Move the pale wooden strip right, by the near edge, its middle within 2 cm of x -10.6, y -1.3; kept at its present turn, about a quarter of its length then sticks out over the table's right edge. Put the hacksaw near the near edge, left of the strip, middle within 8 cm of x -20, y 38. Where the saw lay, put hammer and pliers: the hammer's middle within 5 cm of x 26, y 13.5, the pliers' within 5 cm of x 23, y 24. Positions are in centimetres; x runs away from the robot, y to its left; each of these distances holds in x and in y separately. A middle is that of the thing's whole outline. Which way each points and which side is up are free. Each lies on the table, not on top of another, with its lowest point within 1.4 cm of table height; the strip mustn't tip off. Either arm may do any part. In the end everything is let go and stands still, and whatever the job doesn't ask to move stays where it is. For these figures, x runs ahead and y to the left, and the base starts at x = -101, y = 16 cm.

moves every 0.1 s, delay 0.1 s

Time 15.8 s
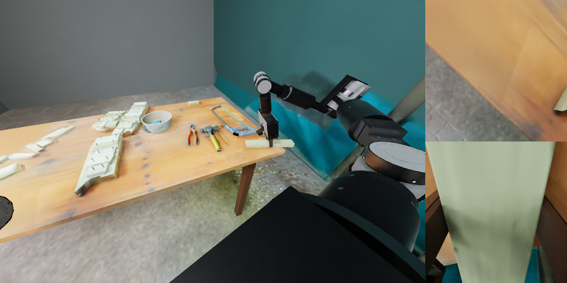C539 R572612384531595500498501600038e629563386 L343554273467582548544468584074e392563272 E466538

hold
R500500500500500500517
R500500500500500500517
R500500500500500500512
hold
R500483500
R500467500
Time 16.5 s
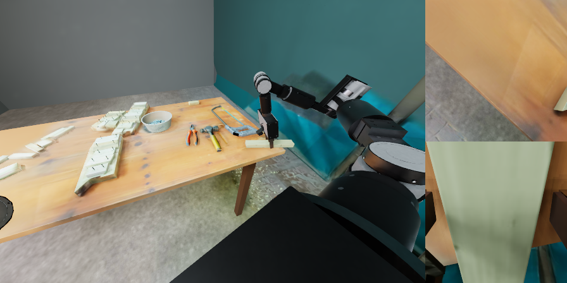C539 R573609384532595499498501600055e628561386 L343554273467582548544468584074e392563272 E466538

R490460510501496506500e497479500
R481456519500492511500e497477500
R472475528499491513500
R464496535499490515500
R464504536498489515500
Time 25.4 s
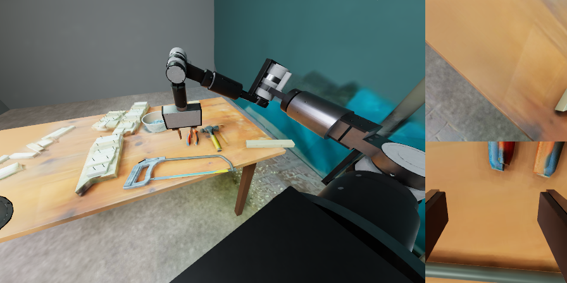C539 R470595378493596528598500522043e551549383 L343554273467582548544468584074e392563272 E466538

R545505547503498501500
R547505549503498500500
R540504540
R533503533501500501500
R517502518
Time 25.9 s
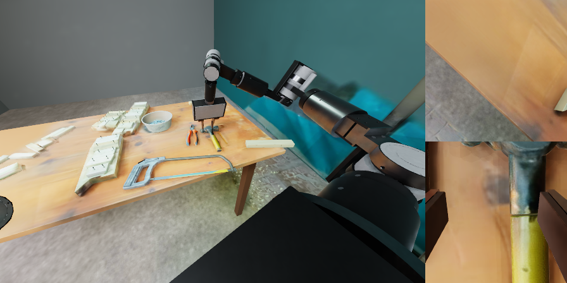C539 R493597402491594533596500527043e577552391 L343554273467582548544468584074e392563272 E466538

R504501504
hold
hold
hold
R500513500500500499516
R501527501500499499516
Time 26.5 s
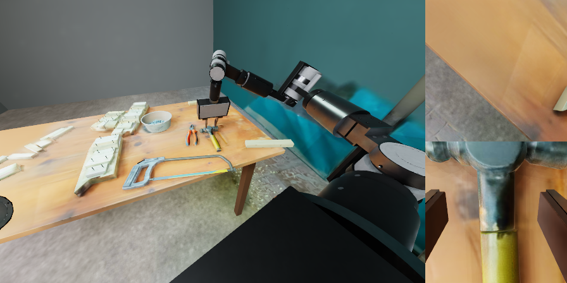C539 R496600405491594533596500527054e582554392 L343554273467582548544468584074e392563272 E466538

R501528501500499499505
R501523501
R501517500
R501512500
R500506500
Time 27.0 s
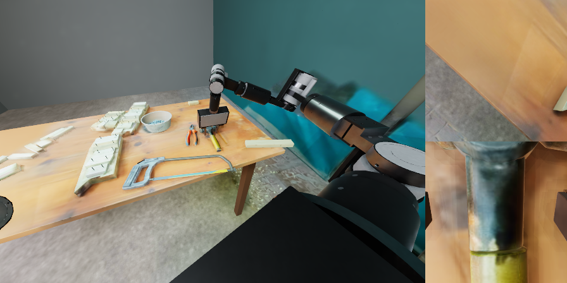C539 R496611405491594533596499528059e583559393 L343554273467582548544468584074e392563272 E466538

hold
hold
hold
R501500500500500500460
R500500500500500500460
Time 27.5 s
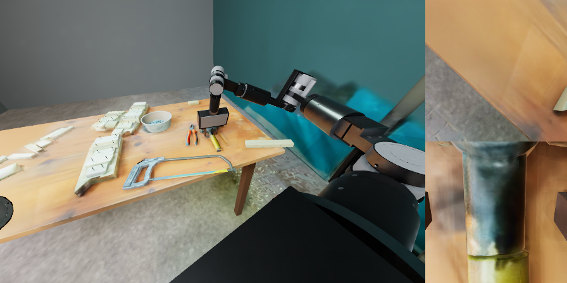C539 R496611405491594533596499528038e583559393 L343554273467582548544468584074e392563272 E466538

R500500500500500500462
R500500500500500500473
R500500500500500500473
R500500500500500500473
R501487501
R501473502
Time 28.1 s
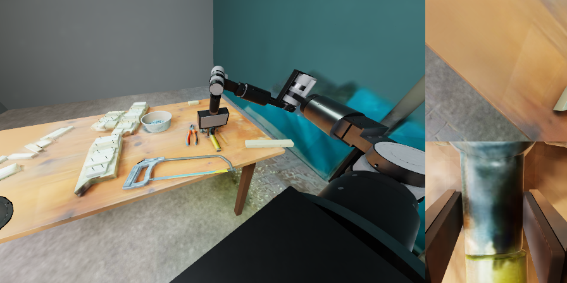C539 R497610405492594533596499528028e585558393 L343554273467582548544468584074e392563272 E466538

R509473522
R518476541500499501490
R523487550500498501490
R524497553501498500490
R526500555500498500490
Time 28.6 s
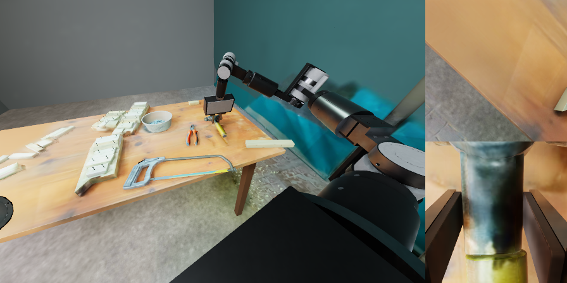C539 R505600426490594533595499531028e592554392 L343554273467582548544468584074e392563272 E466538

R526500553500497500490
R526500554500498500490
R526499554500498500490
R525499554500498500490
R525500554500498500490
